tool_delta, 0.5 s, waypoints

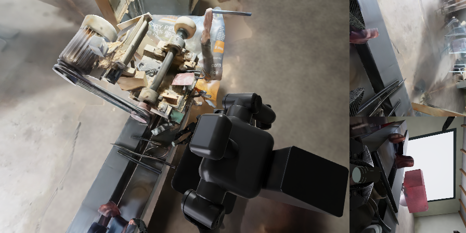R 13 1140 196, -82 4 -58, -57 16 81, 26. L -228 898 -209, -56 60 57, 73 3 68, 95. Camera 1214, 0 95 31, 100 0 0

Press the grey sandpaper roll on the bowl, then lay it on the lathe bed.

R503478709506495514475
